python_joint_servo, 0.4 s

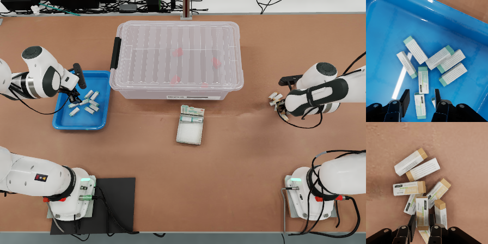R joints 5 4 4 -163 3 166 -3, 353 -473 31, -1 0 -100, 15 -99 -1, 26. L joints -11 2 13 -155 -1 157 71, 407 554 64, -1 -1 -100, -92 -39 1, 42. Camera -82 21 1040, 35 1 -94, 0 -100 -1
right.servo_j([0.085, 0.064, 0.064, -2.838, 0.059, 2.890, -0.044])
right.gripper.move(0.026)
left.servo_j([-0.198, 0.036, 0.233, -2.697, -0.012, 2.734, 1.240])
left.gripper.move(0.042)

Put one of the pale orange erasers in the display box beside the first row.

right.servo_j([0.085, 0.064, 0.063, -2.834, 0.059, 2.885, -0.045])
